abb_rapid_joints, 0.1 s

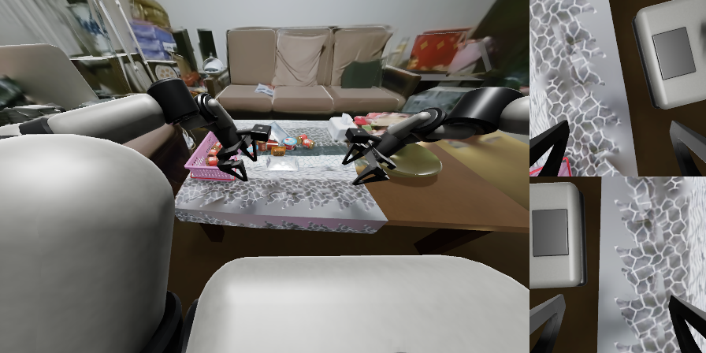R joints -62 91 -59 -126 32 16 -62, 402 -205 204, 3 49 -87, 100 -5 0, 89. L joints -43 74 -29 -141 19 35 -79, 401 106 227, -11 -41 -91, -97 25 0, 89. Torso joints 240. Base. Camera 67 55 516, 71 1 -70, 0 -100 -2
T_ROB_R: MoveAbsJ [-62.3,90.9,-59.1,-126.3,32.4,16.1,-62.2], vmax, fine, tool0;
T_ROB_R: g_MoveTo 89.1;
T_ROB_L: MoveAbsJ [-43.3,74.0,-28.9,-141.5,18.5,35.2,-79.3], vmax, fine, tool0;
T_ROB_L: g_MoveTo 89.0;
Set_torso [240.0];
Set_base [0.0,0.0,0.0];

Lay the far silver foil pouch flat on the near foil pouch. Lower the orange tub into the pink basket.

Set_base [10.0,-1.0,0.3];
